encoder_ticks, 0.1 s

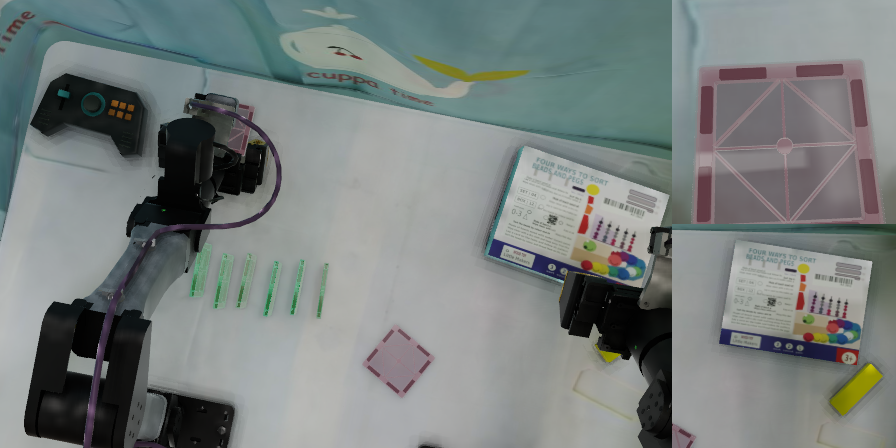R joints -12 78 98 -83 -5 -12, 279 -271 303, 47 0 -89, 3 -100 2, 93. L joints 0 101 42 7 0 1, 398 230 13, 63 0 -78, -1 -100 -1, 92. Camera 220 32 1087, 9 1 -100, 20 -98 1
1913,2934,3166,1102,1986,1908,93,2050,3192,2529,2131,2053,2059,92

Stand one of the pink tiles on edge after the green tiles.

1913,2934,3166,1102,1986,1908,93,2053,3207,2525,2152,2057,2058,93
